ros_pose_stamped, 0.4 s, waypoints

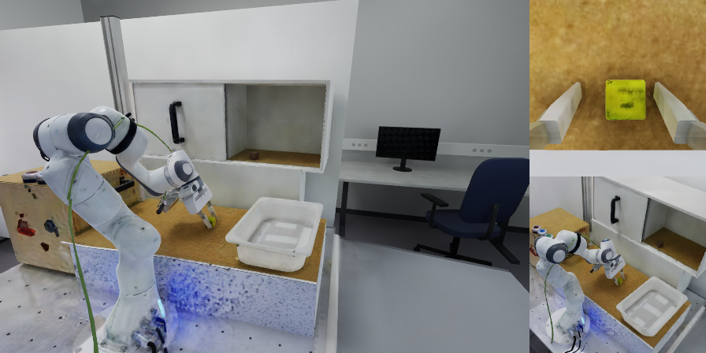R 366 -92 20, 7 -42 -90, -98 -17 0, 78. Camera -616 -633 561, 92 28 -29, 29 -96 0
pose: {position: {x: 0.3657, y: -0.0922, z: 0.0203}, orientation: {x: 0.748, y: -0.627, z: 0.166, w: 0.142}}
gripper: {position: 0.0777}

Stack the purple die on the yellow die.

pose: {position: {x: 0.3931, y: -0.1054, z: 0.1097}, orientation: {x: 0.689, y: -0.712, z: 0.094, w: 0.099}}
gripper: {position: 0.0775}
